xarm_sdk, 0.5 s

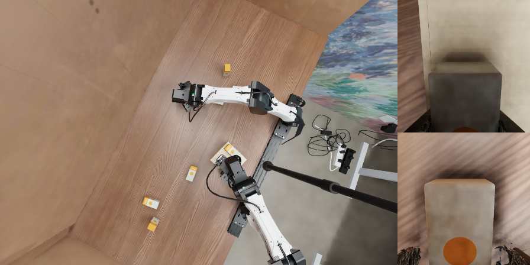R 498 -120 21, 17 -11 -98, -55 -83 0, 61. L 184 116 79, 19 -7 -98, -32 -95 1, 36. Camera 366 72 964, 3 -6 -100, -90 -44 0
right.set_servo_cartesian([498.2, -119.6, 21.0, 179.8, -11.5, -33.4])
right.set_gripper_position(576)
left.set_servo_cartesian([184.2, 115.9, 78.9, 179.5, -11.9, -18.3])
left.set_gripper_position(336)

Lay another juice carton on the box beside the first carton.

right.set_servo_cartesian([500.4, -117.1, 23.1, 180.3, -11.5, -33.2])
right.set_gripper_position(542)
left.set_servo_cartesian([184.2, 115.9, 79.1, 179.5, -11.9, -18.3])
left.set_gripper_position(269)
